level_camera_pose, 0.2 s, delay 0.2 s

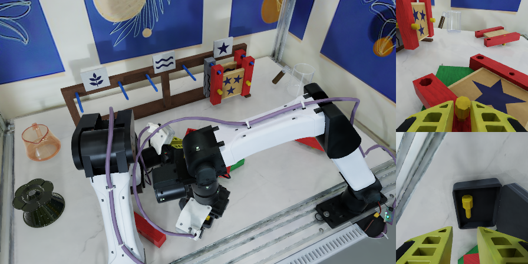R 29 621 360, 8 98 17, -89 -1 46, 21. L -41 616 566, 83 12 55, 55 -4 -83, 14. Camera 693, 0 70 71, 100 0 0
R507655340508598517411499546021 L490654391583512555555496417014

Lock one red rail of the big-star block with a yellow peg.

R507655340508598517411499546022 L490654391581514556558493419030
